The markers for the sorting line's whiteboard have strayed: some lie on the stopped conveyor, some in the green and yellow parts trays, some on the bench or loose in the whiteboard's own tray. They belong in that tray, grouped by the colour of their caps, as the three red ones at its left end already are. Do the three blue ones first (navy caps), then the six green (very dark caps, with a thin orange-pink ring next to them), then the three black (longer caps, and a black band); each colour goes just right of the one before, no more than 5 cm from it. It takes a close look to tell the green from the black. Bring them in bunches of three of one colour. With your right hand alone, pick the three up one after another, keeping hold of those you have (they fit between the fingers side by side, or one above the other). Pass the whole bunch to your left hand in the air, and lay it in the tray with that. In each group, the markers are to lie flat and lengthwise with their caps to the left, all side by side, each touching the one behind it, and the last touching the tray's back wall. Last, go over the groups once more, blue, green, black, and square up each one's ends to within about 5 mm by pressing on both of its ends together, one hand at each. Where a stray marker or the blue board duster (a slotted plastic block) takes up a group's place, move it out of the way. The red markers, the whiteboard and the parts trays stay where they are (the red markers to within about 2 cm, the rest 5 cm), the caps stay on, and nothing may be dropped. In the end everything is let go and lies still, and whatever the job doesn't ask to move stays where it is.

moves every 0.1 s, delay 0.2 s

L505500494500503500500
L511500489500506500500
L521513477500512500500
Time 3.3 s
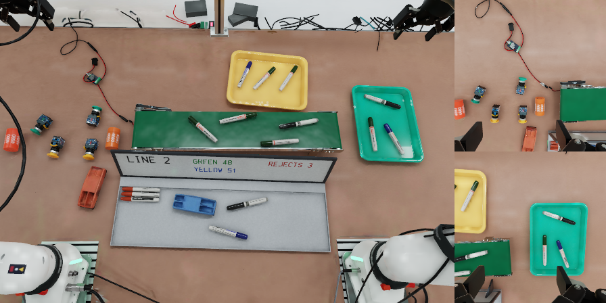C570 R637671399500600501600500495088e636610280 L381663392503600500600497501089e374609274

L529527466501517500500
L539538451501523501500
L545543440502527501500
L549544432502530501500
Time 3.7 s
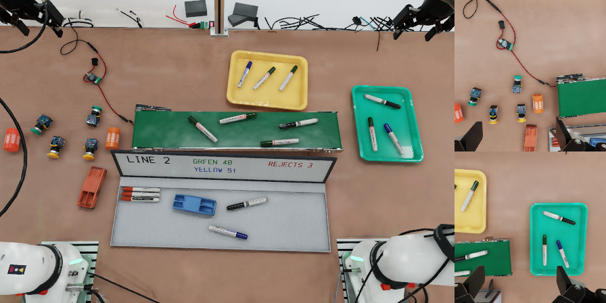C570 R637671399500600501600500495088e636610280 L387668389503600499599497490089e375608271

L548544429503531501500
L547543429503531501493
L546544430503531500493
L546544432503531500494
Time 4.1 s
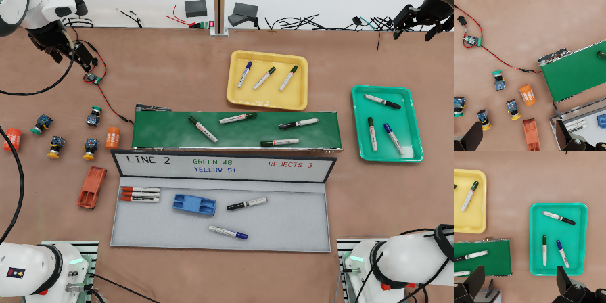C570 R637671399500600501600500495088e636610280 L404681373502600498592497461089e376605258

L546544433503531499500
L547543434503531499500
L548542435502531498500
L548542436502530498500
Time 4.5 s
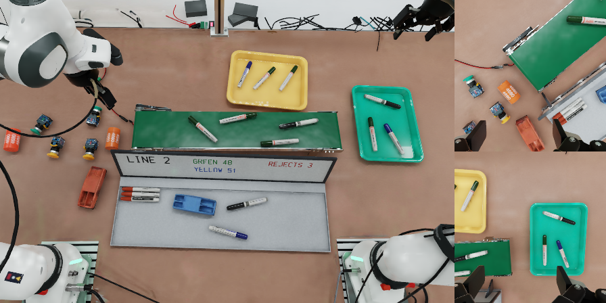C570 R637671399500600501600500495088e636610280 L419695355500600498575499434082e377604247

L548541437502530498500
L548541438502530498500
L548541439502531498500
L548541439501531498500
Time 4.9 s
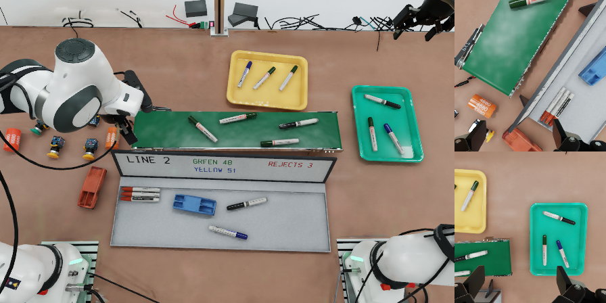C570 R637671399500600501600500495088e636610280 L436709337499600499551499414082e376604241

L548541440501531498500
L549542441500531498500
L551544443500531498500
L547549449499528499500
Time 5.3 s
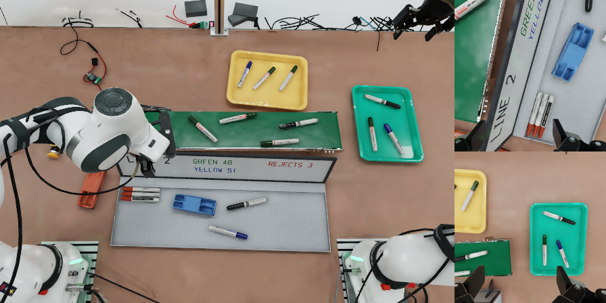C570 R637671399500600501600500495088e636610280 L451721319499600500521501402082e378604240

L543553456499524499500
L531553469499518499500
L522550480499514500500
L513539490499510500500
